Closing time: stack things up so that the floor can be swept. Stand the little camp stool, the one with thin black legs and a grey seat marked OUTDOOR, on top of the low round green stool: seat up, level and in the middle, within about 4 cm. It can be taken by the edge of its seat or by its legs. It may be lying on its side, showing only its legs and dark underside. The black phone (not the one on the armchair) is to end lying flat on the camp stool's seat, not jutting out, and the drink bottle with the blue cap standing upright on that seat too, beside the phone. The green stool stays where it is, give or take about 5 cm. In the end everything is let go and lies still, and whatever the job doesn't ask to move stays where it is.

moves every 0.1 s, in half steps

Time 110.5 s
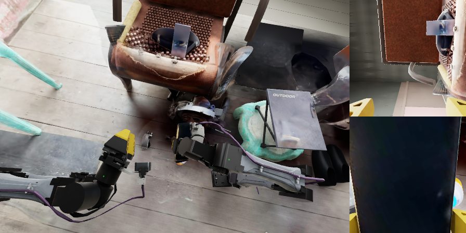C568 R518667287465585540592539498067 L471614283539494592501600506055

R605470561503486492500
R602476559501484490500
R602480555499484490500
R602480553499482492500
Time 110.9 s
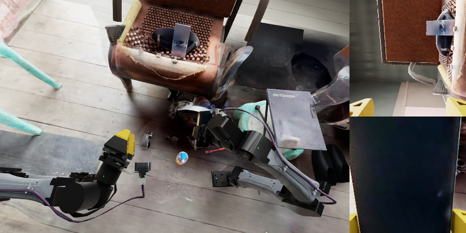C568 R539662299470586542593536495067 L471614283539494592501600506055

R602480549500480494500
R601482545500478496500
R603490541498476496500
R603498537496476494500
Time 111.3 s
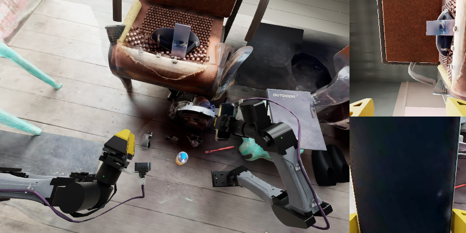C568 R563659307476588542594531489067 L471614283539494592501600506055

R601504533496474494500
R601512535494472494500
R603520535492472495500
R607524537492474495500
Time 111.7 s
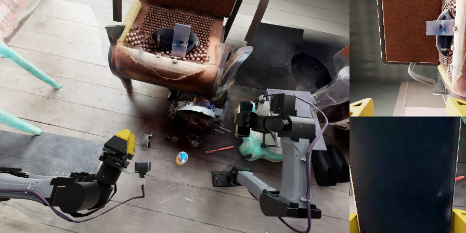C568 R585661310483591537596524486067 L471614283539494592501600506055

R607524535493474492500
R609522534493474492500
R613522536493476492500
R619524536493476492500
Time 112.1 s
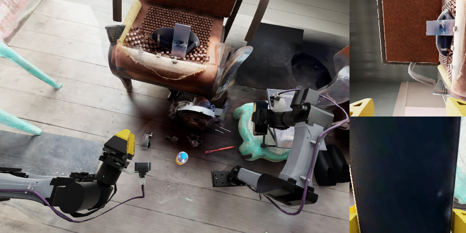C568 R606663314488595530598516487067 L471614283539494592501600506055

R623526535493478492500
R627528533493480490500
R633530533491482489500
R637530532489482487500
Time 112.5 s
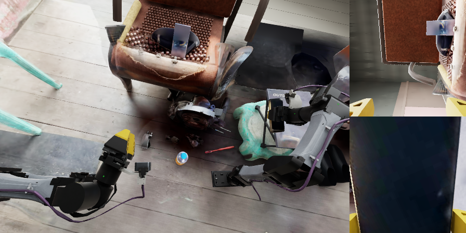C568 R628665318494596527599509490067 L471614283539494592501600506055

R639532532489484487500
R638534530487484487500
R620544524487486489500
R606554519487488491500
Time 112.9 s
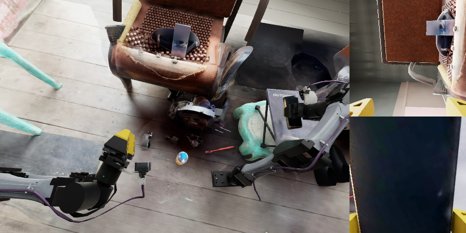C568 R649668323502597523600499492067 L471614283539494592501600506055

R567574511490490497500
R543586511494490500500
R525586512496492502500
R519582513500494502500
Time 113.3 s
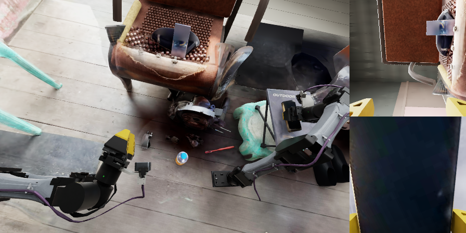C568 R653678322500599517600500495067 L471614283539494592501600506055

R521554517504496498500
R519534517506496498500
R519516515506496496500
R515516511506496498500
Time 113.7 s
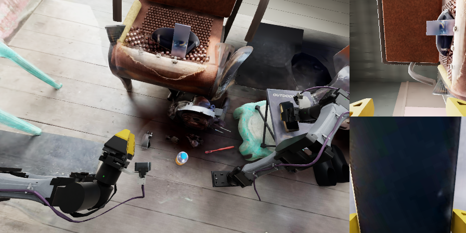C568 R654681322501599517600500496067 L471614283539494592501600506055

R513516509
R511516507
R506514506
R502512506
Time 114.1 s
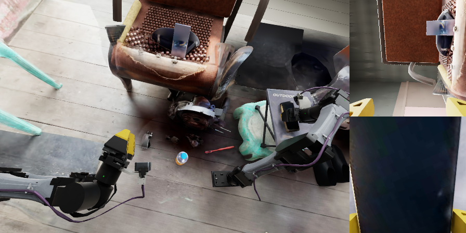C568 R656682323502598518600498497067 L471614283539494592501600506055

R500508506
R498506504
R496504504
R496504502
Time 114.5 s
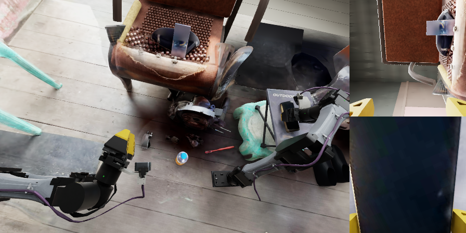C568 R656683323503598519600498497067 L471614283539494592501600506055

R496504502
R496504502
R498504500
R498504500
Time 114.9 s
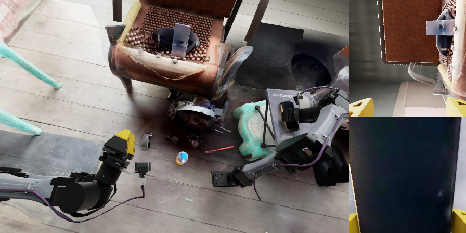C568 R656683324502598519600498497067 L471614283539494592501600506055

hold
R498504500
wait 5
R498494500500500498527
R498486502500500496527
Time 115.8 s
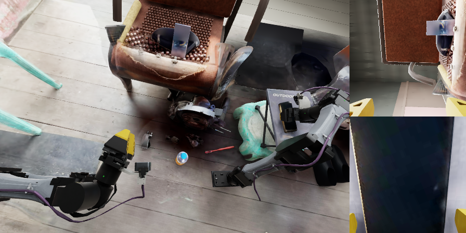C568 R656683324502598520600499497085 L471614283539494592501600506055

R498488502500500496516
R498488502
R498462498
R496438496
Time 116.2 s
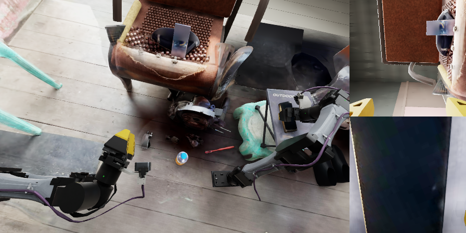C568 R656680324503598521600497497093 L471614283539494592501600506055

R494418494
R487422487
R458454477490500505500
R436480468488502505500
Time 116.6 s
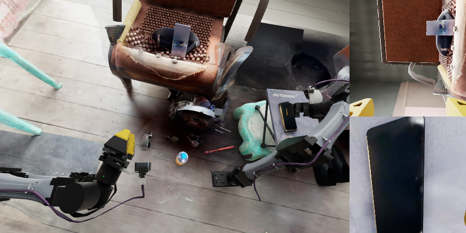C568 R657669325507597524600494497093 L471614283539494592501600506055

R395488461488502503500
R363470460494502496500
R349450463501502486500
R349446467505506480500
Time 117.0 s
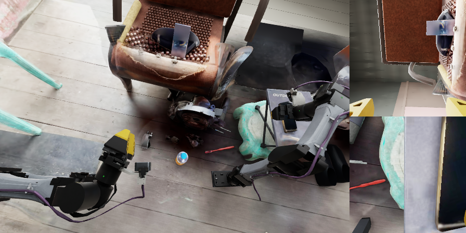C568 R633668320501598520600498501093 L471614283539494592501600506055

R356460472505508482500
R362474478505510482500
R366484481505510484500
R368486481509512483500
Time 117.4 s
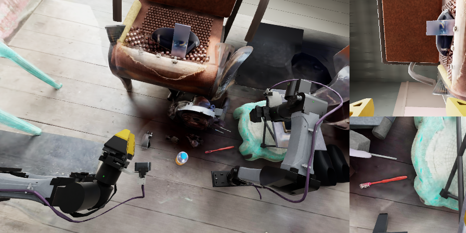C568 R605665317504598522600495507093 L471614283539494592501600506055

R370488477513512485500
R372490475517512487500
R378494471523510488500
R379498468527510490500
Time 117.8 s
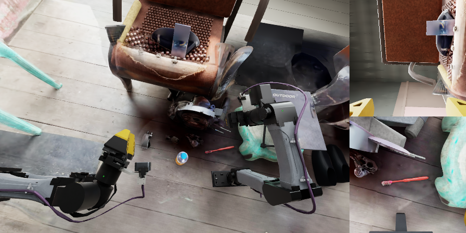C568 R578666312504597525598492515093 L471614283539494592501600506055

R385506460532510494500
R389508458536508497500
R396514449540508501500
R400516445544508505500
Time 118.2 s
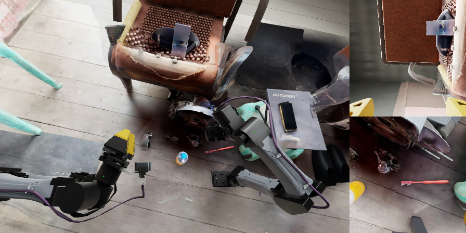C568 R555671300502594533596489525093 L471614283539494592501600506055

R409524438547506511500
R415528436551506516500
R425536431554506522500
R427538429556504528500
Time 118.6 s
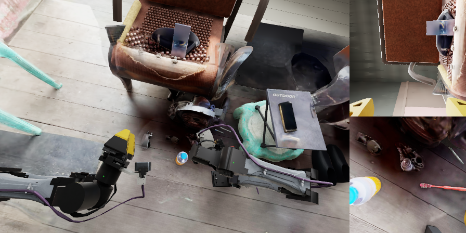C568 R540681282495588546592486536093 L471614283539494592501600506055

R437548430557504534500
R441554434557502540500
R452572439557500544500
R458582443558498548500
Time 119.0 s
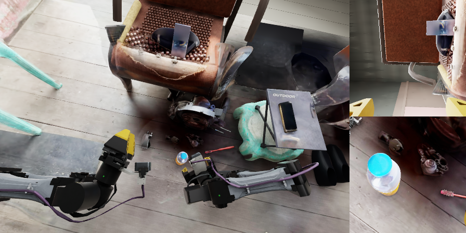C568 R533697266482577562589486543093 L471614283539494592501600506055

R469588456556496550500
R474586466552494554500
R479564483542496555500
R479544491534494552500
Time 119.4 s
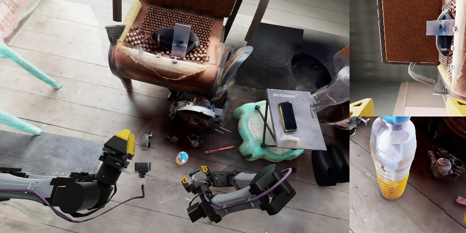C568 R534717259471560575588485545093 L471614283539494592501600506055

R476508500523498546500
R476486504519498537500
R478472506516496529500
R485470509517496519500
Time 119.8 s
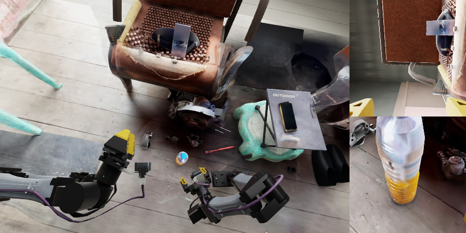C568 R532720258466555576590496544093 L471614283539494592501600506055

R491470509519494515500
R493472511519494511500
R495474510517494509500
R497478510514496505500
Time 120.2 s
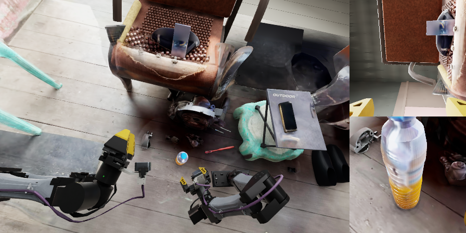C568 R531718259462551578589498545093 L471614283539494592501600506055

R497482508512496503500
R498488504508498501500
R500492504
R502496502
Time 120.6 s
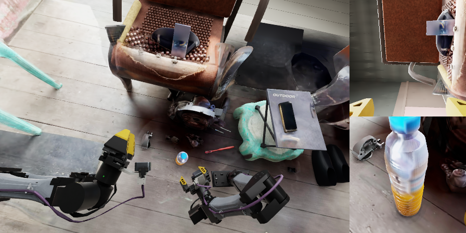C568 R530717259460547579589498546093 L471614283539494592501600506055

R502498502
hold
hold
hold
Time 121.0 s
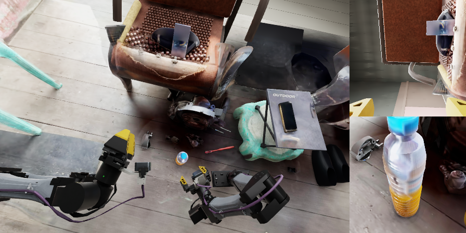C568 R531716259461546580589497546093 L471614283539494592501600506055

hold
hold
R493506511
R487512521500500502500
R482516531
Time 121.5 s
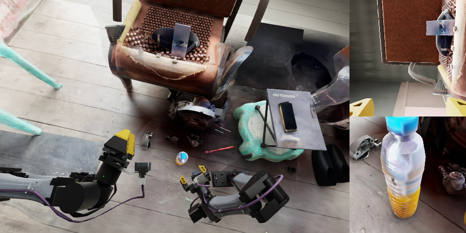C568 R531718261462546580589494546093 L471614283539494592501600506055

R475518538500500506500
R466516536501498510500
R458514531501498512500
R458512529501496514500
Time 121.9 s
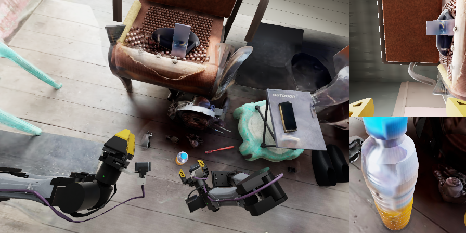C568 R530721268464546581590492544093 L471614283539494592501600506055

R456510529501496514500
R460512531503496514500
R460512531503496512500
R458512529503496514500
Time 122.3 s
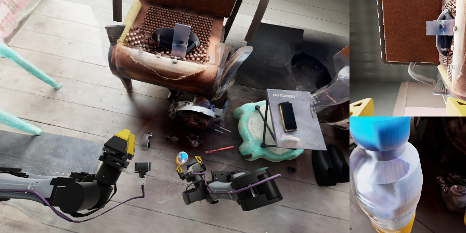C568 R527724274464544582589491544093 L471614283539494592501600506055

R458510531501496514500
R458508527501496516500
R460506525499496516500
R463502513497496516500
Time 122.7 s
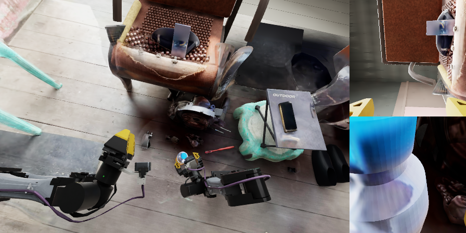C568 R525726279465541584590490543093 L471614283539494592501600506055

R468498504495494514500
R474496498493494515500
R480500497493496513500
R486502497493496511500
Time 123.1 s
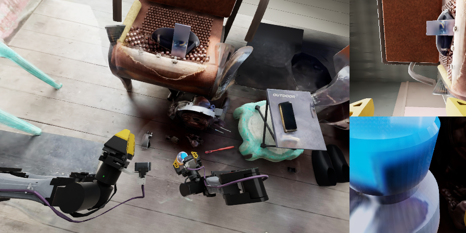C568 R523725280463540584590492544093 L471614283539494592501600506055

R486502497493496511500
R488502497493498509500
R488502497495498508500
R490500497497498508500
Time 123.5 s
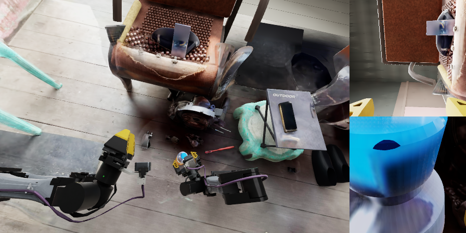C568 R522726279461541583589494545093 L471614283539494592501600506055

R492498499498500506500
R496498500
hold
hold
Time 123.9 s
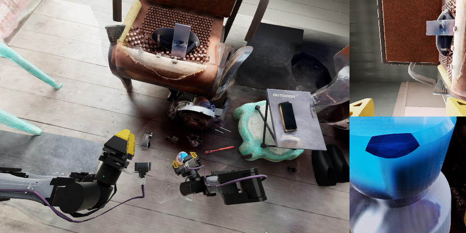C568 R521726279460541582589496545093 L471614283539494592501600506055

R496498498500500500491
R494498496500500500491
R494498496500500500460
R494498496500500500460
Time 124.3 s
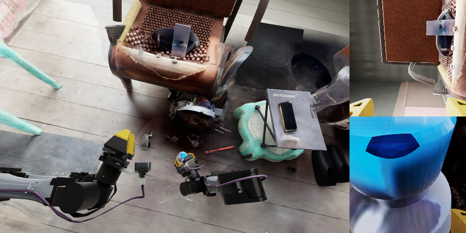C568 R521726279460541582589497545063 L471614283539494592501600506055

R494498496500500500460
R496500498500500500460
R494500498500500500460
R496500498500500500460
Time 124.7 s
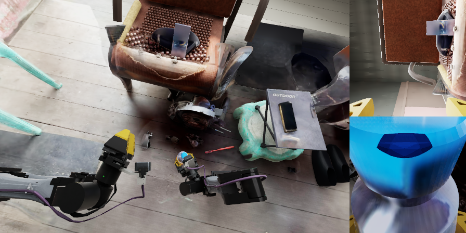C568 R521726279460541582589496545059 L471614283539494592501600506055

R496488498
R496476498
R498456500
R500438500
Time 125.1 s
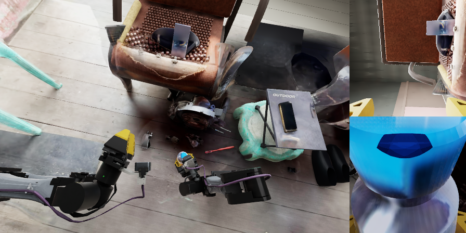C568 R521724279461543581589494546059 L471614283539494592501600506055

R496422502502504506490
R496418504504504506490
R500428506504504504490
R504438506504504502490
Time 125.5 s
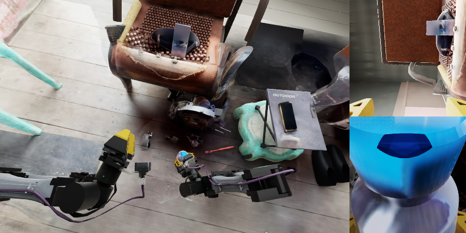C568 R520714279460543581589496546059 L471614283539494592501600506055

R504456506504504502490
R500468504504504504490
R498476504504504506490
R494474504505504510490
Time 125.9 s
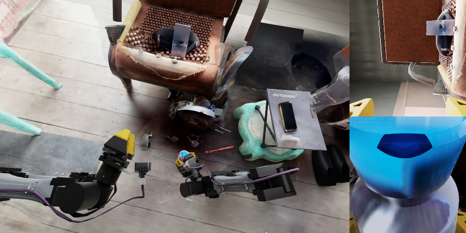C568 R521713279462544581588492546059 L471614283539494592501600506055

R492472505503504512490
R490472505503504514490
R490472503503504512490
R492478503505502510490
